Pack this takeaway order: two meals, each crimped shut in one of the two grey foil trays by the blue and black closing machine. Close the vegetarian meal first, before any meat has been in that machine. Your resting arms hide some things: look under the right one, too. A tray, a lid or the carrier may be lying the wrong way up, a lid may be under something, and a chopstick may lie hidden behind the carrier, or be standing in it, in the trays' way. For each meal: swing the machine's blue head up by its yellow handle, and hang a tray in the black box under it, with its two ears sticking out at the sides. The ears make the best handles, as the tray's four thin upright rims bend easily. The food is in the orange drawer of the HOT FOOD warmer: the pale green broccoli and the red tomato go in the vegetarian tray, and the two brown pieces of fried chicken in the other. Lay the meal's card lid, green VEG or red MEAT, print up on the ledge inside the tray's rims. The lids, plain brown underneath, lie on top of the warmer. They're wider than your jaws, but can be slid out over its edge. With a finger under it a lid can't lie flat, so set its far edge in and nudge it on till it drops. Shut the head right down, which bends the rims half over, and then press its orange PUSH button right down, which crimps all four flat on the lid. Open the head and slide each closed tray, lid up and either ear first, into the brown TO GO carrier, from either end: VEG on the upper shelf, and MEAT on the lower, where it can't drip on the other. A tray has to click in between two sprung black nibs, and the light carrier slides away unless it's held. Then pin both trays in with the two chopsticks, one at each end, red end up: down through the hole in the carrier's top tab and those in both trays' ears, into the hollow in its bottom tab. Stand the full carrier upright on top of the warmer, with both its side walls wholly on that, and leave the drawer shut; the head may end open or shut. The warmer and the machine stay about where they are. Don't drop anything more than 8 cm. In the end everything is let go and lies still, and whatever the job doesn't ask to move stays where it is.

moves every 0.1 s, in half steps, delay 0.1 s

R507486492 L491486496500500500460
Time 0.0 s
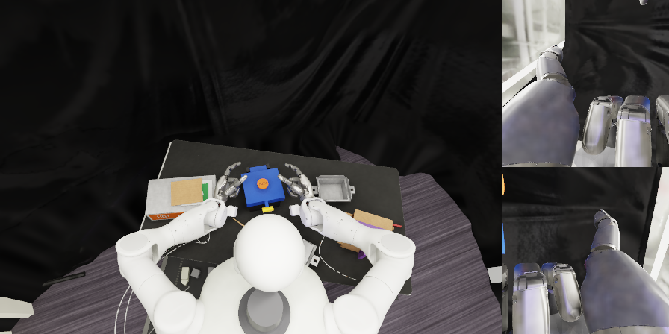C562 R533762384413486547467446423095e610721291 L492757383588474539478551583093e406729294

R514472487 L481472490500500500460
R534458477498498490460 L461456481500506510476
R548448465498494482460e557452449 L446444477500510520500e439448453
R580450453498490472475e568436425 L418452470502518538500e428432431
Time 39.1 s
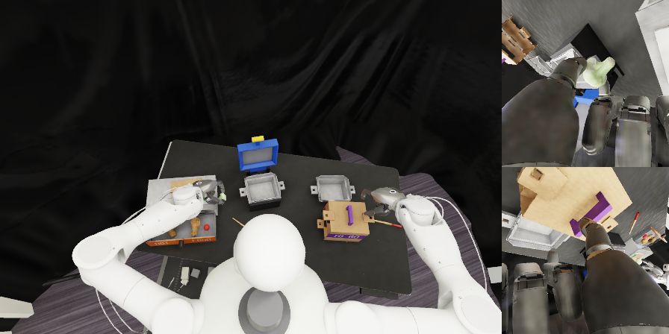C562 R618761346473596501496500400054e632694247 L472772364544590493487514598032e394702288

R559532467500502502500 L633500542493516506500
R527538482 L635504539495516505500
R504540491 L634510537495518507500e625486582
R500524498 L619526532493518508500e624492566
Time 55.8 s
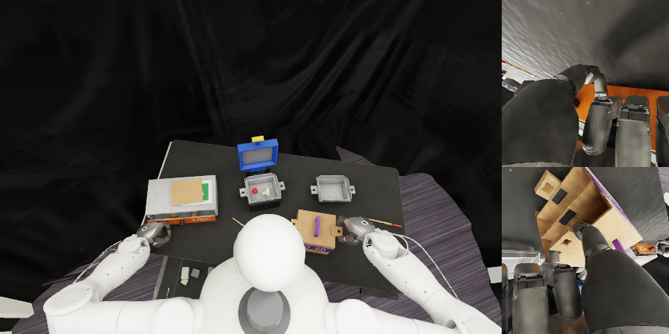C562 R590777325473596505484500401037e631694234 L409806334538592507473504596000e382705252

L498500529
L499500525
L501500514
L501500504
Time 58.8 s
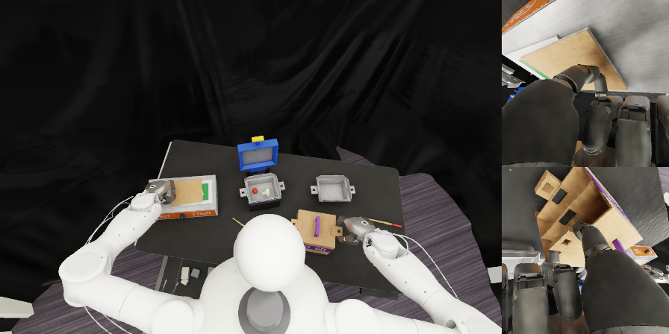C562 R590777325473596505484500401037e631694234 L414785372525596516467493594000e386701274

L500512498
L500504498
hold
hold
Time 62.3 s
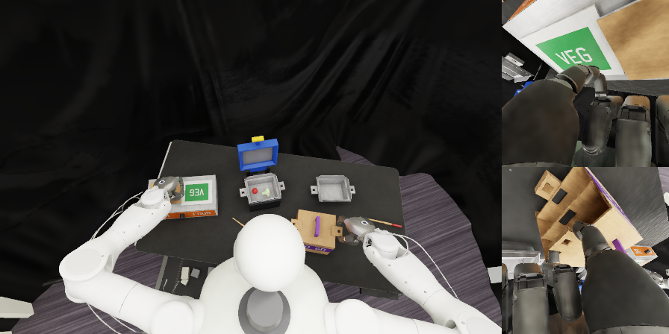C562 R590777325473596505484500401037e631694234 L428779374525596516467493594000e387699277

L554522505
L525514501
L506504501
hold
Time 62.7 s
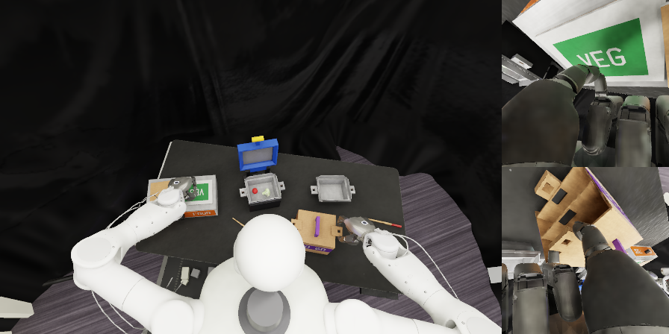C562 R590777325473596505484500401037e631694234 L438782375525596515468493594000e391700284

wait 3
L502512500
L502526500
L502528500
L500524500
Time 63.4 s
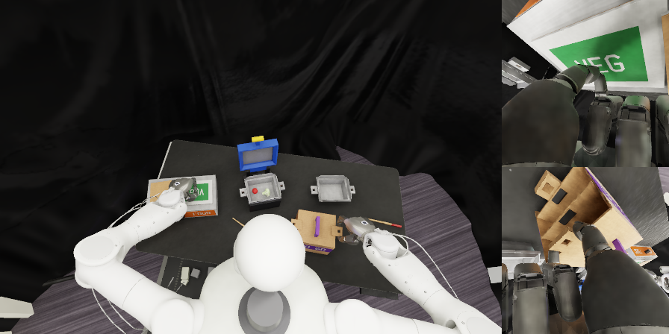C562 R590777325473596505484500401037e631694234 L438786375525596516467493594000e392701285

L500512500
L500504498
L499504496
L499504496
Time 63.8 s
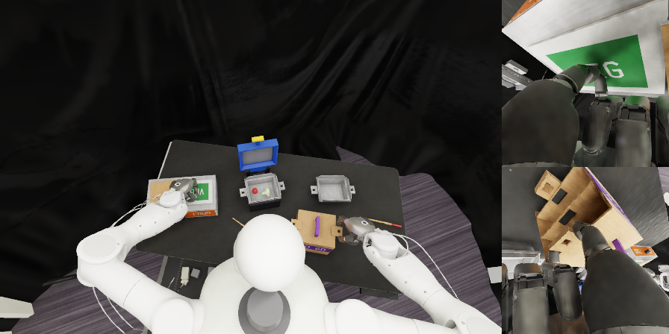C562 R590777325473596505484500401037e631694234 L438787376525595516467493594000e392702286

L500504498
L500504498
L499504496
L499504496
L499504496
L499504496
L505504497
L514504497
L518504498
L518504498
L518504496
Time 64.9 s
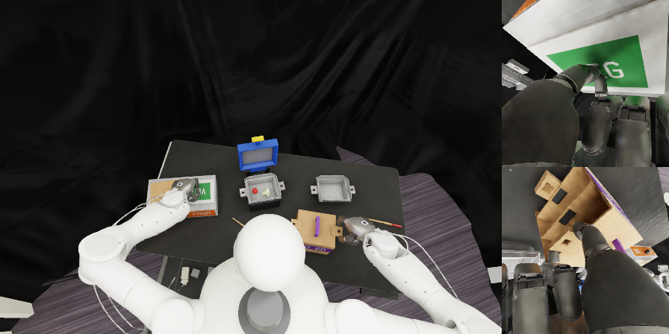C562 R590777325473596505484500401037e631694234 L441787376525595516467492594000e393702288

L518504496
L510504498
L504504497
L501504496
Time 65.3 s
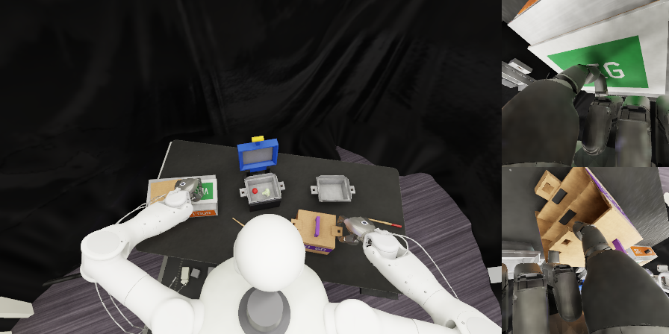C562 R590777325473596505484500401037e631694234 L444787376525595516467492594000e394702289

L499504496
L499504496
L501504496
L501504496
L499504496
L501504485
L501504475
L500504461
L500504451
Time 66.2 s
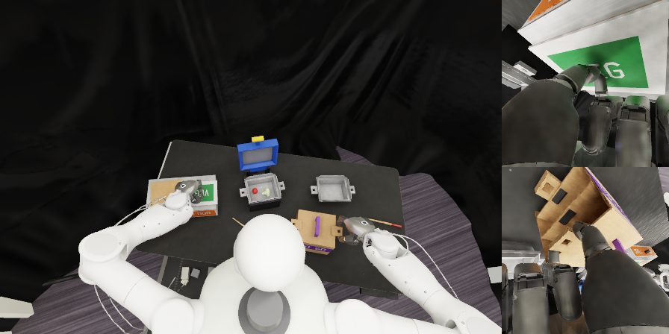C562 R590777325473596505484500401037e631694234 L444787373526595516467493594000e393702287

L501504447
L501504445
L500504449
L499504455
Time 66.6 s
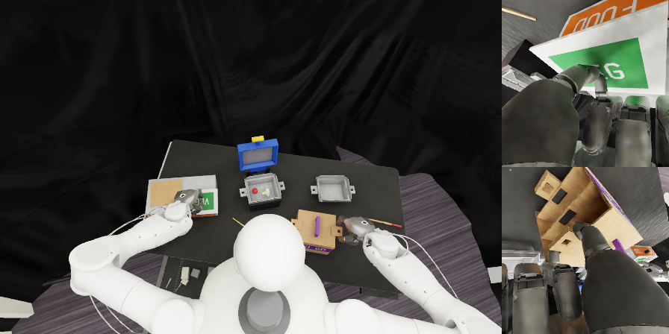C562 R590777325473596505484500401037e631694234 L445787362526595516468493594000e389701281

L499504474e496494491
L498504490e500492502
L499486496
L499470496
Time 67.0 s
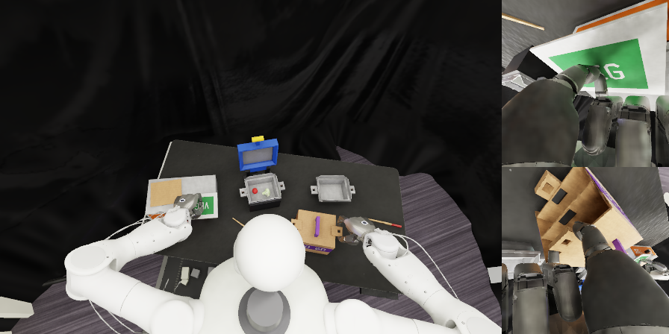C562 R590777325473596505484500401037e631694234 L445787358525595516467493594000e387701277

L497464496496492489526
L496468491491486477526
L493478475488480462518
L490484461485476450500
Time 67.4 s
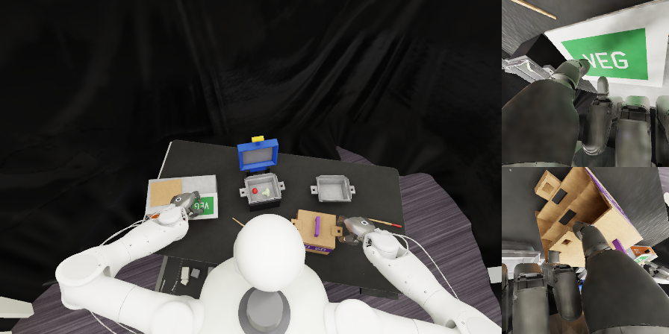C562 R590777325473596505484500401037e631694234 L445781356536592513460502592022e385700270

L488494451483474446500
L489500447482472444500
L488506443481468447500
L488508441479466449500
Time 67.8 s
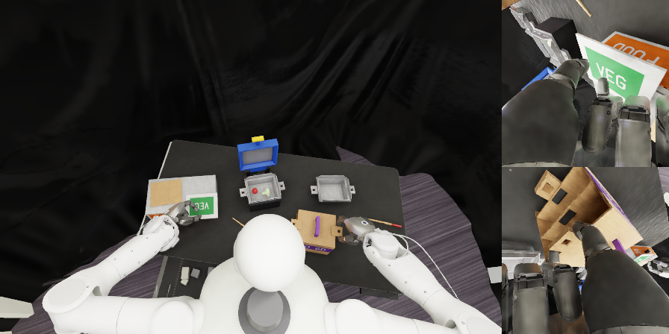C562 R590777325473596505484500401037e631694234 L443780344571569514449536578024e382704254

L489510445474464452500
L489514449470464453500
L492516463469466458500
L491516475467466460500
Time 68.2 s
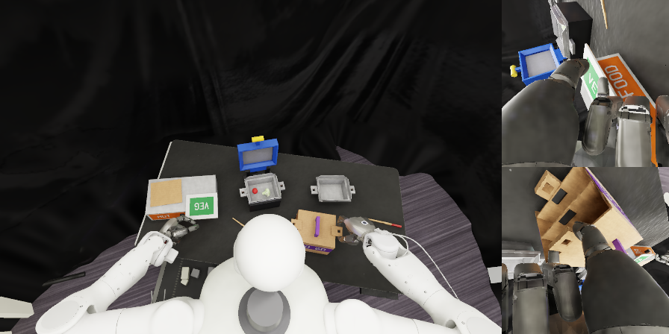C562 R590777325473596505484500401037e631694234 L441782334585548522449565556024e382706244

L488516492469468459500
L487518507471470457500
L489518525470470455500
L491520537472470453500
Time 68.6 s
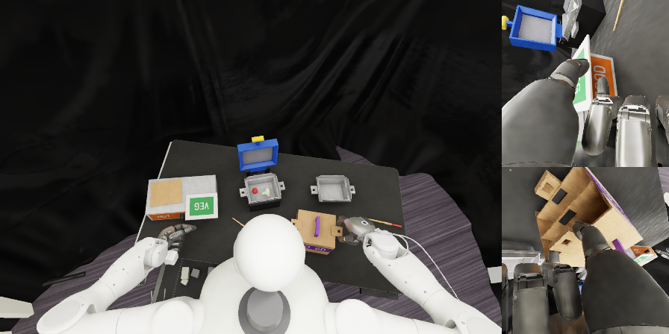C562 R590777325473596505484500401037e631694234 L438786335590523537467592522024e382706248

L499518543474472452500
L505516546476474454500
L513510534483480469500
L519506523490488480500
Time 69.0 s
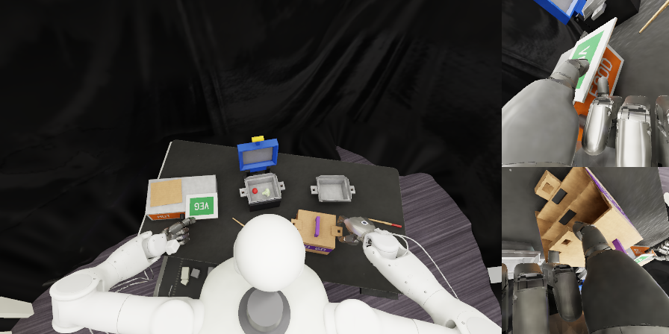C562 R590777325473596505484500401037e631694234 L438789343586504551494600503024e382704261

L511502512496494489500
L504500501
hold
hold
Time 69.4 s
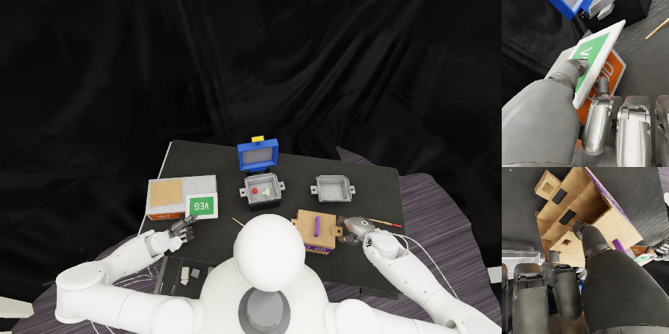C562 R590777325473596505484500401037e631694234 L440790345584500555501600500024e384704266

hold
R500500500500500500523 L512500508
R500500500500500500523 L524500515
R500500500500500500518 L528500517
L528500517
R506480499 L516500509500500500475
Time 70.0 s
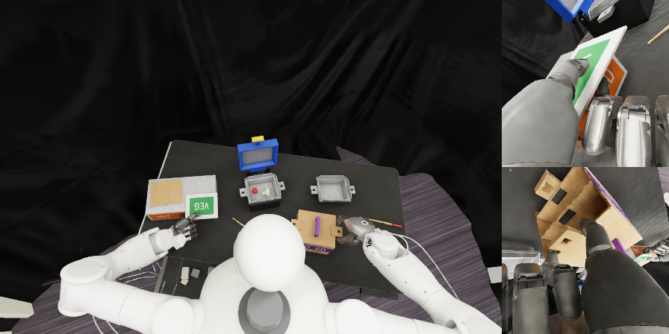C562 R590777325473596505484500401054e631694233 L444790348584500555501600500024e385704269

R512462500 L504500501500500500475
R513446501500498498480
R511436504502494498480
R486446523499486496491 L500486500
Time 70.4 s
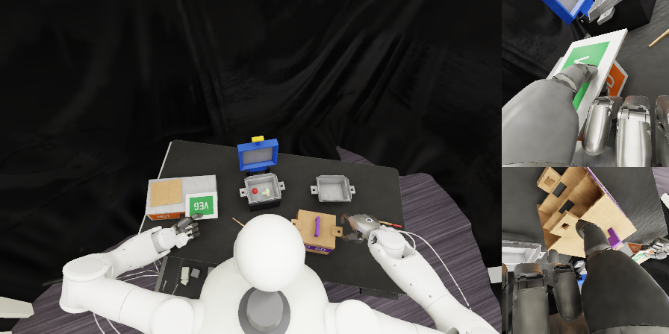C562 R592768326474596504485500401040e631694231 L446789349584499555501600500001e385704270

R463456540499482494500 L500472500
R431472563498476492500 L500448502
R412488580496472491500 L502432502498500500500
R399496582498472490500 L518434507496498501500
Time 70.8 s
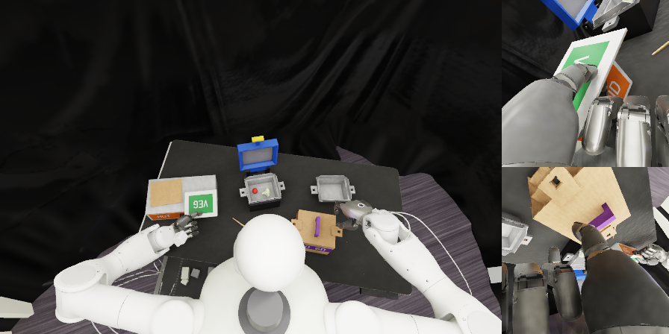C562 R582760336478598499500499400035e632694243 L446781348584500555500600499001e383703265

R394502581498474492500 L535442509494498499500
R392504578500476490500 L562456512491498498500
R389502574503478487500 L583466515489496498500
R386500571505480485500 L606476519487496499500
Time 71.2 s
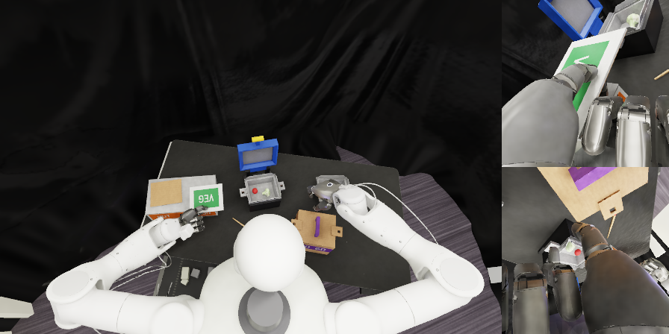C562 R560761354486599496518498402035e626694273 L456771351583503556501600493001e383702264

R385500567505482483500 L619486522485498499500
R385500565507484482500 L625490521485498497500
R384500563507484482500 L625490521485496497500
R382500563508484482500 L624490519484496499500
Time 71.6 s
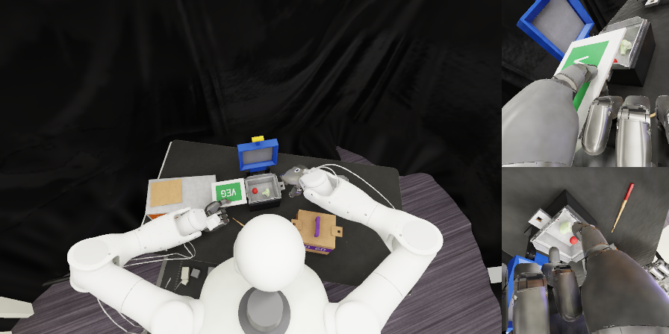C562 R536761368499600499530499405035e609694297 L481767356581508559503598483001e392698285

R382498561508482482500 L624490519484498499500
R389498558508482482500 L616498519487498499500
R395500553508482482500 L606506517487498499500
R424500536505484485500 L580524510489498498500
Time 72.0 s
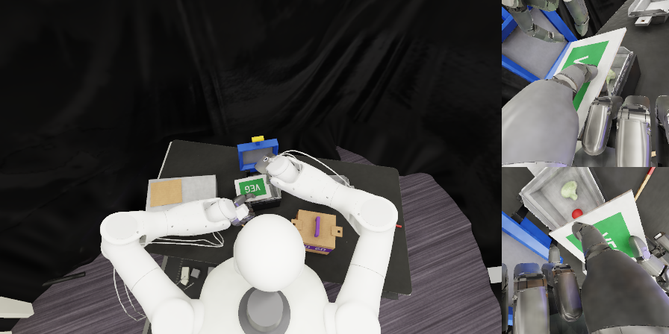C562 R513761382513599506541500409035e586693312 L505766360579514560505596472001e407700303

R449500521503486487500 L558538506491498498500
R478500511503494493500 L533540503494498499500
R494500501 L516538501
L504522501
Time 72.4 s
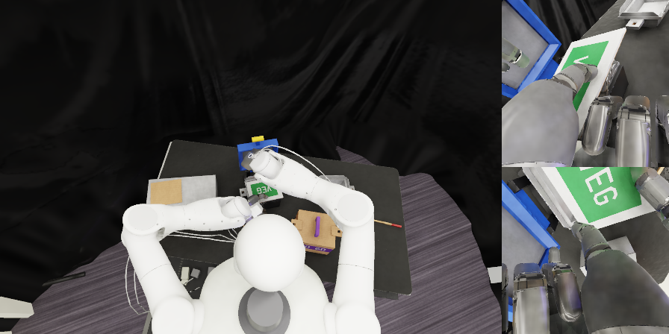C562 R504760386519598510548499412035e573693316 L516773362578517560506594467001e417705310

L502506500
hold
hold
L500506500498502502500
L500514498495504505500
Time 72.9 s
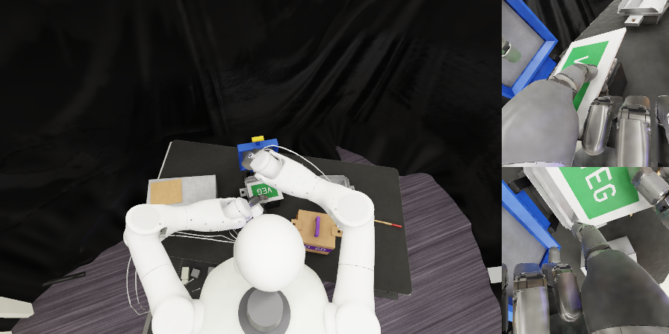C562 R504760386519598510548499412035e573693316 L516775362578517560505594466001e418706310

L501518496495504507500
L501518496495502507500
L502522498497502505500
L502526498
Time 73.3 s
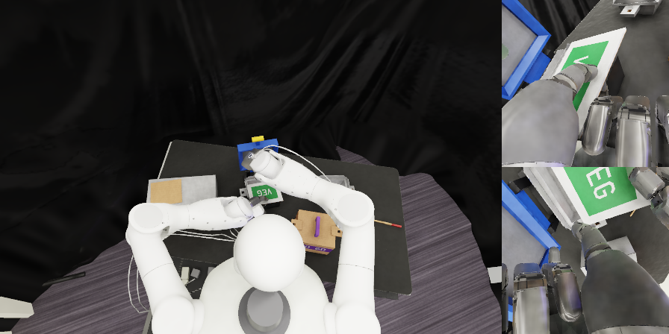C562 R504760386519598510548499412035e573693316 L516779361578523558500593463001e420706311

L502526498
L500526498
L500514500498500500517
L500504500498500500517
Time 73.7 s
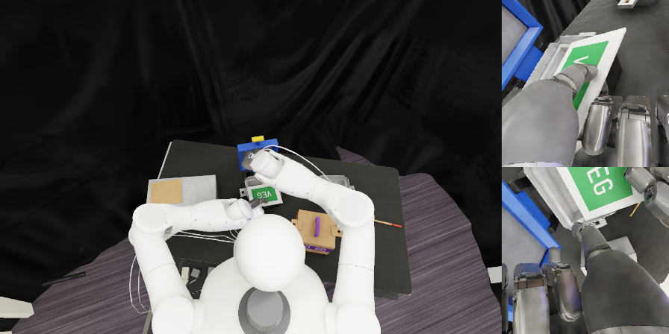C562 R504760386519598510548499412035e573693316 L516784361578523557500593463002e421708312

L502500500500500500512
hold
hold
hold
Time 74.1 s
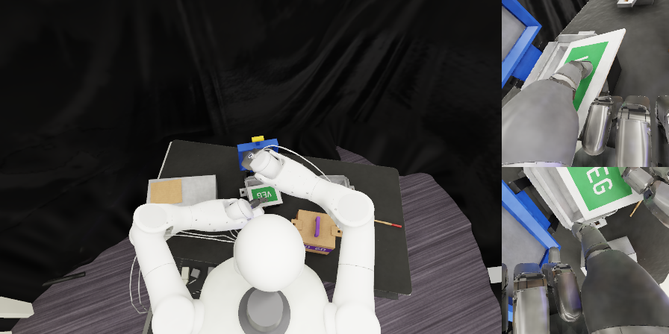C562 R504760386519598510548499412035e575693315 L516785361578523557500593463015e421709312

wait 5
R507508482496500503505 L502500481
R515514464493500504505 L506502462
R529526435489500506500 L503504448
R540536410488502509500 L502504440
R548542398488502509500 L483496448
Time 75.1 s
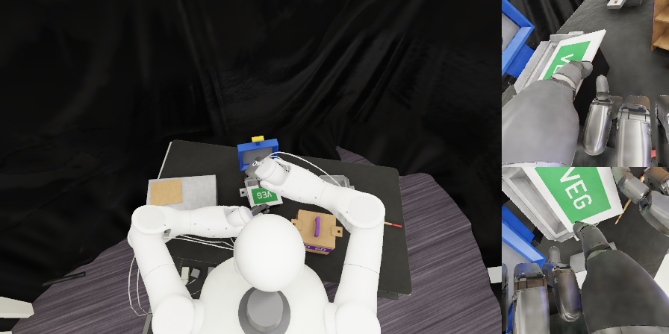C562 R508765375515599503548495412037e583694313 L517785352579523557500593463015e419710310

R549544392486502509500 L463488461
R550546389486502509500 L430478486
R549544392486502509500 L405470505
R539538414488502509500 L384462520
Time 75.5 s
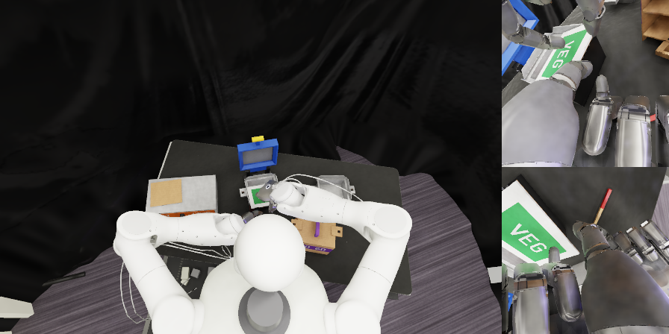C562 R519776348508599491548488413037e601698304 L504780346579523557500593463015e407706301

R532532436491500508500 L373458527
R520524479493500506500 L375458528
R509518512493500504500 L381460527
R498508531 L412472520
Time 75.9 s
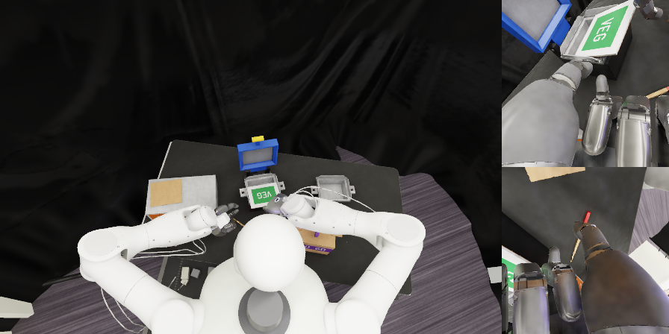C562 R524781342504599486548485414037e607700300 L481773351579523557500593463015e393699288

R492502540498500502500 L442482514
R492502539 L471492508
R492506532 L492498502
R492506530
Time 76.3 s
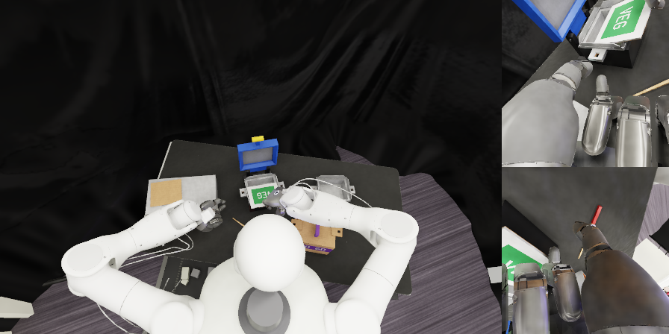C562 R523782350503599484548485414037e603701303 L471769353578523557500593463015e389698280

R492506530e477494517
R492504528e479494515
R491502526
R494502522
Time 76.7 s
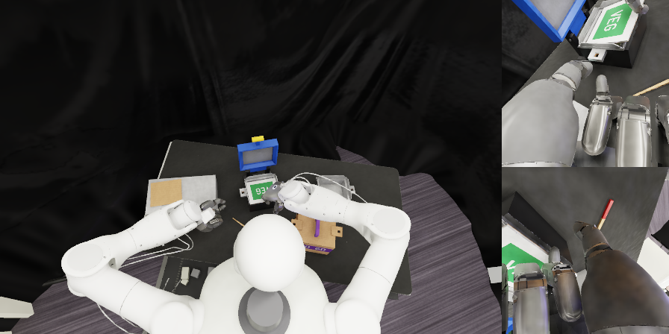C562 R522783356503599484548485414037e600700305 L471769353579523557500593462015e389698279

R495502517
R496502509
hold
R500484492
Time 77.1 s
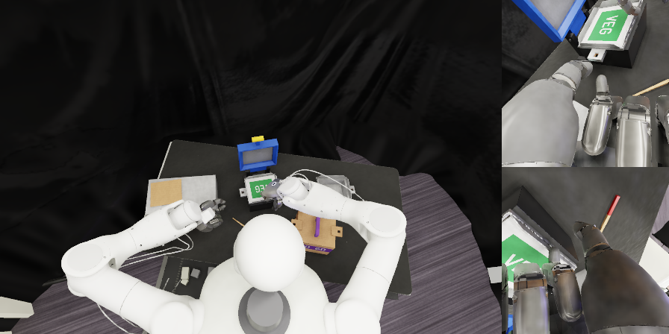C562 R521783359503599484548485414037e598700306 L471769353579523557500593463015e389698279

R503466483
R503444487
R502430491504502501500
R498420519509504502500
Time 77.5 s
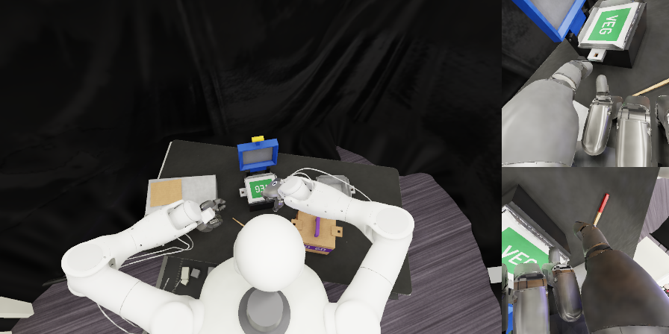C562 R522775356503599485548485414037e600697305 L471769353578523557500593463015e389698279

R494416542509504504500
R486412570509504504500
R480410592511506504500
R478410599513506503500
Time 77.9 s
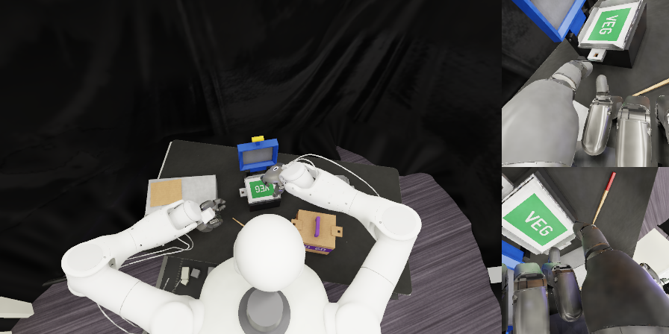C562 R520756367500600492545493411037e599690305 L471769353578523557500593463015e389698279

R478412599513506503500
R478412599513504505500
R478412599513504505500 Le503490504
R477420597511506504500 Le503490504
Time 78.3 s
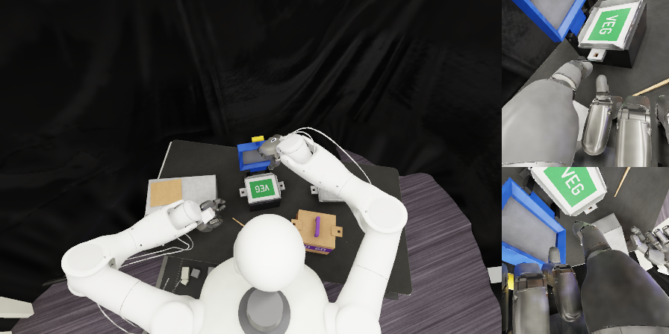C562 R516737389496600502541503409037e587685311 L471769353578524557500593462015e389697279

R474426593511504504500
R477460574511502502500
R481492557509502502500
R487520535
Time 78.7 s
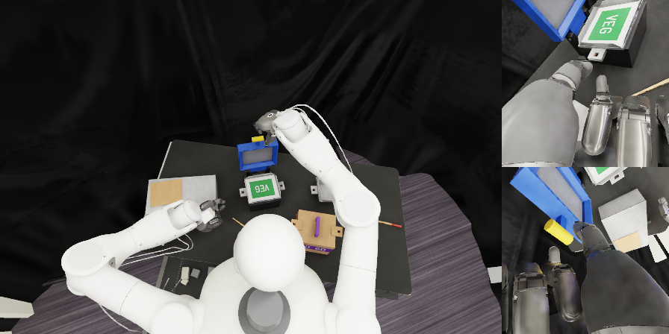C562 R512725408494599510537511408037e571683315 L471769353578524557500593463015e389696280

R490536519504500501500
R496524509
R498506502
hold
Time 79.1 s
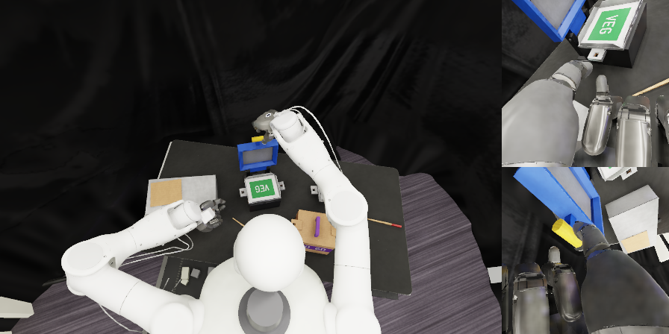C562 R511730411493599512536513408037e566686316 L471769353578523557500593463015e389696280

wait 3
R500518502
R499536504
R499536496
R500526490
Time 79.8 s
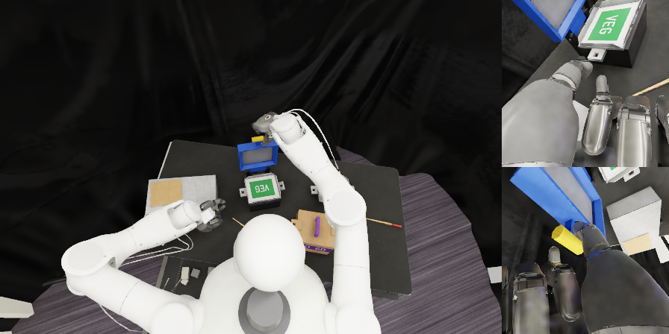C562 R510735412493599512536514408037e566688316 L471769353578523557500593463015e389696280

R505508476
R506496462
R516494439502498502500
R521498422507498503500
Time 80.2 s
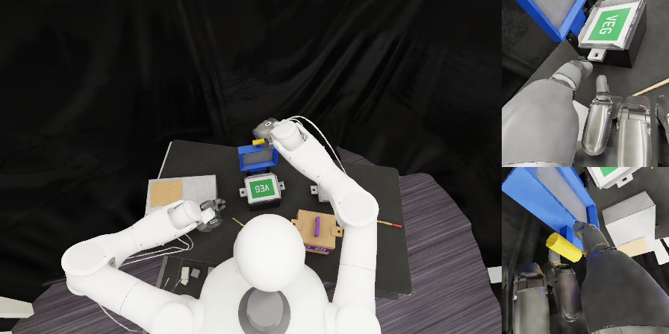C562 R511736405493599513537514408037e576687314 L471769353578523557500593463015e389696280

R524506411507498503500
R525514403507496503500
R523528403507496503500
R521538406507498503500
